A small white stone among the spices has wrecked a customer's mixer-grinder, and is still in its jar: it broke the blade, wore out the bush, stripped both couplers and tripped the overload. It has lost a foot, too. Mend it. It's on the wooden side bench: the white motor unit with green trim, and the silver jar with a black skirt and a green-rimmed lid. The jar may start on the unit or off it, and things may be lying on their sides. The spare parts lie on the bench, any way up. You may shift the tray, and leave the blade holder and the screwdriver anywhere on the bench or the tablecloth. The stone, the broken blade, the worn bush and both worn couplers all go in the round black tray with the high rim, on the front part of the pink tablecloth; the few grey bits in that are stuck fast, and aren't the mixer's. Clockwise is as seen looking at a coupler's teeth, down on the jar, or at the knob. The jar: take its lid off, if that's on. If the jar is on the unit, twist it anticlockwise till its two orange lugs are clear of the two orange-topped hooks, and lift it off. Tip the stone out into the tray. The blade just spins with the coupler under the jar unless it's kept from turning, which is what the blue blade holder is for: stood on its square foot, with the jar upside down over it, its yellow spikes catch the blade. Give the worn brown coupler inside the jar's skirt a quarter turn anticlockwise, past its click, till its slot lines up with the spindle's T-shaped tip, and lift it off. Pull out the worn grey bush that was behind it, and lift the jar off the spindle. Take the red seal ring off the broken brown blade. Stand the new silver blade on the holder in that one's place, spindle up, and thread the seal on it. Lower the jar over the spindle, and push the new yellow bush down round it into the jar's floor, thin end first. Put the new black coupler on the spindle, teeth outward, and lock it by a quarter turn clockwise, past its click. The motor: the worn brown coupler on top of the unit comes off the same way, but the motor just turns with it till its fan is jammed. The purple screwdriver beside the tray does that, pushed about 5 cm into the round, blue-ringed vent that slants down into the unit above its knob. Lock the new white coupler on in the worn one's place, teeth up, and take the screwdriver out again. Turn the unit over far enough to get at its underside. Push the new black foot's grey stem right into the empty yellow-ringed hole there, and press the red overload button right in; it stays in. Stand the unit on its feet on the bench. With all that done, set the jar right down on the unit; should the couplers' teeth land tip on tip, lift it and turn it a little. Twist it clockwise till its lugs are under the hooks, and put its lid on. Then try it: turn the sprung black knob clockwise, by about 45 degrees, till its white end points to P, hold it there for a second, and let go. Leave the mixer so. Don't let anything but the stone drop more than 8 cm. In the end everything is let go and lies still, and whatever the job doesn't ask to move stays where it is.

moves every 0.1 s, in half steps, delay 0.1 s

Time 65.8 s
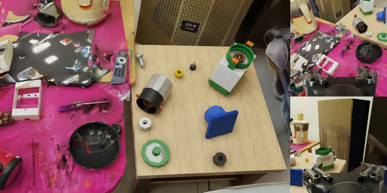C558 R659654340458526587590498544097e638671212 L434664328546569556567514427087e425616200

L558518513498520508500
L578520518498526508500e475478535
L548514511499516506500e483480523
L547516508499516506500
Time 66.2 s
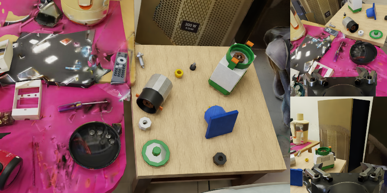C558 R659654340458526587590498544097e638671212 L446668331549572549555518419087e421613206

L557516515501522507500
L576520517501528507500
L547514508500516504500
L547514508498516504500
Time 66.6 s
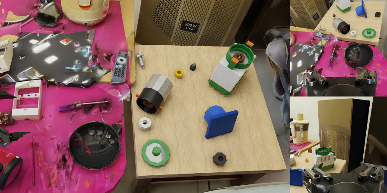C558 R659654340458526587590498544097e638671212 L456670334552573543543521412087e418611212

L558518513499520506500
L574522516501526507500
L548516507500518504500
L547514508499518502500
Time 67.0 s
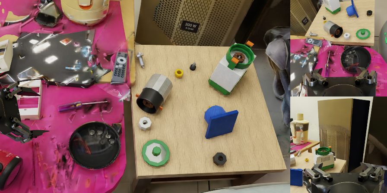C558 R659654340458526587590498544097e638671212 L468673337555575535529523407087e413608223

L558518513500522504500
L569522517500524504500
L545516508501516503500
L545516508501516503500
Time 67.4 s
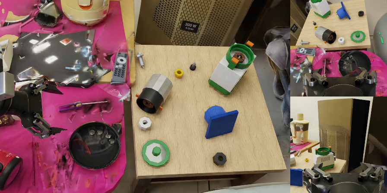C558 R659654340458526587590498544097e638671212 L478675340558576529516524404087e411606233

L556518513500522504500
L569520517500526504500
L539516511501516503500
L540516509501516503500
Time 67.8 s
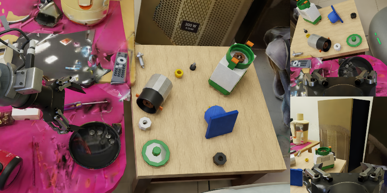C558 R659654340458526587590498544097e638671212 L489678343559577522501526403087e409604246

L552520515501520503500
L569522517502526501500
L538516509500514500500
L537516510499514502500
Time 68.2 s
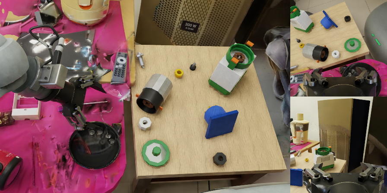C558 R659654340458526587590498544097e638671212 L500681346561578514488527405087e410602260

L554520516502522501500
L569522518504526502500
L536516512501514503500
L539514511500516500500
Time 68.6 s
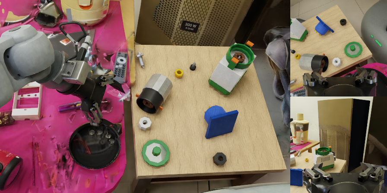C558 R659654340458526587590498544097e638671212 L511684349562578507474529408087e413601274

L552520517503522499500
L566522519503524499500
L537514515502514501500
L539512516503514499500
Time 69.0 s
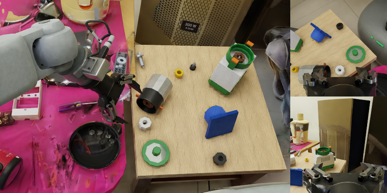C558 R659654340458526587590498544097e638671212 L521687351563578499461530413087e419601287

L554514521503520497500
L569516523503526497500
L539510520503514499500
L538510522503514497500
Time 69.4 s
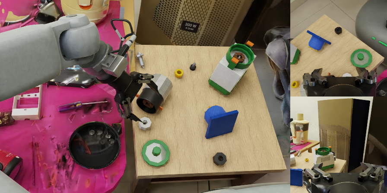C558 R659654340458526587590498544097e638671212 L533691354564576490449532420087e427603301

L554514522504520495500
L569516523504524495500
L539510520503514497500
L538510522503514497500
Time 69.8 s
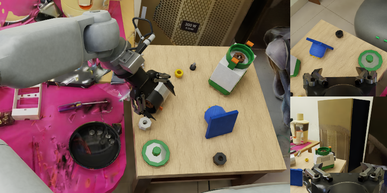C558 R659654340458526587590498544097e638671212 L543693357564575484440535428087e435605310

L553514524504520495500
L571516524503524493500
L539510520502512496500
L538510522503512497500e548504535
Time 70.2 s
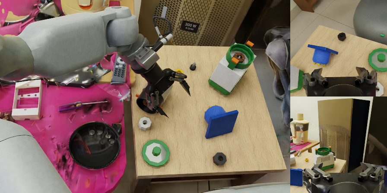C558 R659654340458526587590498544097e638671212 L554696360564573476432539438087e446608319

L554512525505520494500e566510544
L565518521503522493500
L535516519502512496500
L528510520502508496500
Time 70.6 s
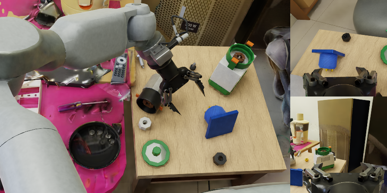C558 R659654340458526587590498544097e638671212 L564699363563571469426544449087e458611326

L531506519502510496500
L535506514502510496500
L526504514502508496500
L521504512502506496500
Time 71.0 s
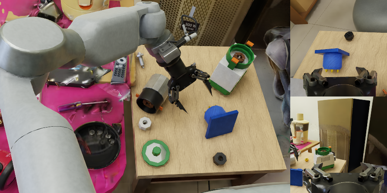C558 R659654340458526587590498544097e638671212 L570700365562570465423546455087e465614329

L517504510502504496500
L514502509
L512500508501504498500
L513500506
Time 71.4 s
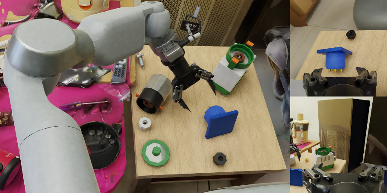C558 R659654340458526587590498544097e638671212 L572701366562569463423547457087e469615330

L515500507501504498500
L512500508
L510498507e507514499
L505498504e501514498
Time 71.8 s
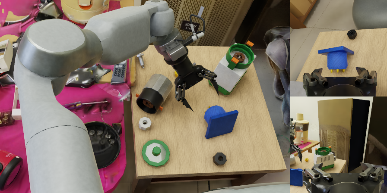C558 R659654340458526587590498544097e638671212 L575701366562569462422547459087e472617331

L503498503
L498498504
hold
hold
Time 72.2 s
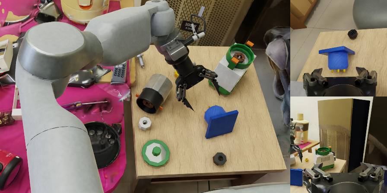C558 R659654340458526587590498544097e638671212 L575701366562569462422548459087e472618331

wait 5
L516518494
L528534487
L526530486
L518524490
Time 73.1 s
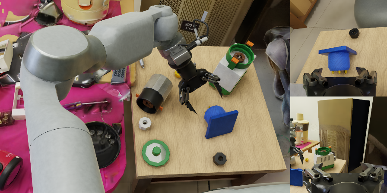C558 R659654340458526587590498544097e638671212 L579705364563568462423548459087e474620331

L514524493
L517526488
L508518493
L504516495
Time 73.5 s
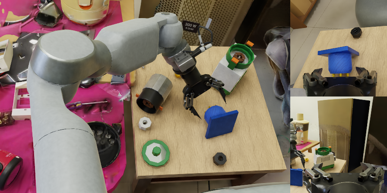C558 R659654340458526587590498544097e638671212 L582708363563568463423548459087e476622331

L504516495
L506516492
L505514494
L505514494
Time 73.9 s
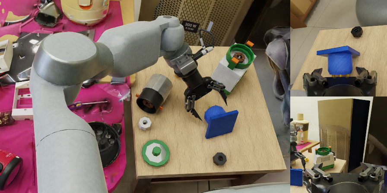C558 R659654340458526587590498544097e638671212 L584710362563568463423548459087e477623331

L505514494
L503514495
L502512496
L499508497e503492503
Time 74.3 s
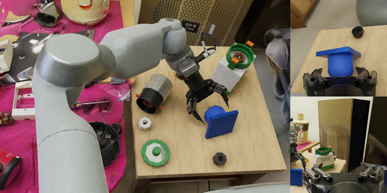C558 R659654340458526587590498544097e638671212 L585711361563568463423548459087e478624331

L498506499e501490503
L496504500
L498504499
L498504499
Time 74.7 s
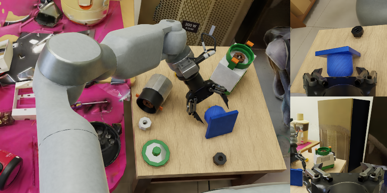C558 R659654340458526587590498544097e638671212 L585712361562569463423548459087e478623332

L498504499
L498504499
L498504499
L498504499
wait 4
L500500500501500498460
